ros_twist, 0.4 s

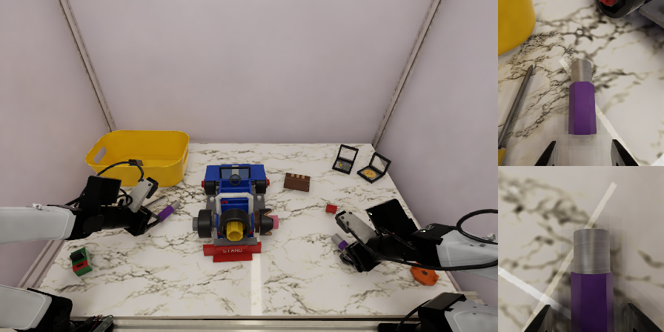R 206 -291 18, 41 27 -87, 53 -85 -1, 55. L 304 287 48, 59 -39 -71, -54 -84 0, 44. Camera -161 -1 647, 76 0 -65, 0 -100 1

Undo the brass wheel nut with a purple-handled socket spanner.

right_twist: {linear: {x: -0.002, y: 0.006, z: 0.001}, angular: {x: 0.02, y: 0.02, z: 0.02}}
right_gripper: {position: 0.015}
left_twist: {linear: {x: 0.000, y: 0.000, z: 0.000}, angular: {x: 0.00, y: 0.00, z: 0.00}}
left_gripper: {position: 0.044}
